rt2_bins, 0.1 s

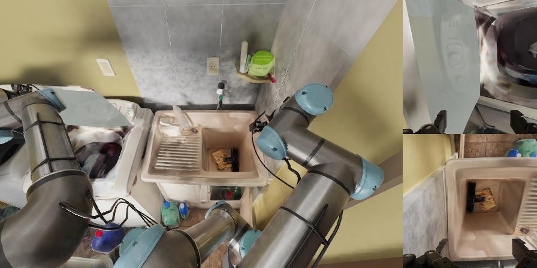R 379 -265 854, 46 3 -89, 0 100 4, 88. L 426 689 935, 62 29 -73, -77 9 -63, 87. Camera -75 -32 1354, 66 4 -75, 4 -100 -2

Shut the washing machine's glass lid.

0 128 128 128 128 128 128 0 134 128 133 121 122 132 0
